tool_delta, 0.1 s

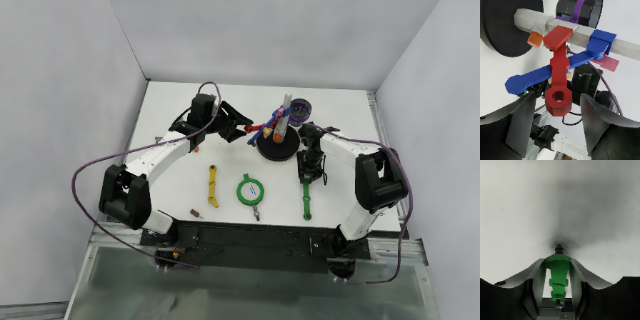R 262 896 391, 0 100 0, 100 0 -3, 28. L 19 701 506, 71 48 52, 40 -88 27, 51. Camera 930, 0 88 47, 100 0 0

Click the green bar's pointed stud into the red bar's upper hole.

R500500500500500500472 L500500500500500500496
